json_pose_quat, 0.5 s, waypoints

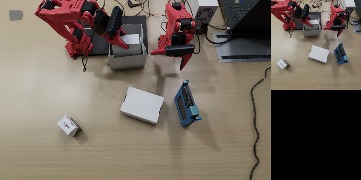R 52 8 128, 17 57 -80, 98 -4 18, 41. L 108 188 52, 42 3 -91, 6 100 6, 116. Camera 397 30 605, -35 1 -94, 4 100 -1
{"right": {"position": [0.052, 0.008, 0.128], "rotation": [0.146, -0.665, -0.677, -0.280], "gripper": 0.041}, "left": {"position": [0.108, 0.188, 0.052], "rotation": [0.216, 0.037, 0.975, 0.023], "gripper": 0.116}}

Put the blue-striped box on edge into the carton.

{"right": {"position": [0.059, 0.007, 0.130], "rotation": [0.137, -0.679, -0.666, -0.276], "gripper": 0.060}, "left": {"position": [0.118, 0.181, 0.057], "rotation": [0.204, -0.013, 0.979, 0.003], "gripper": 0.101}}
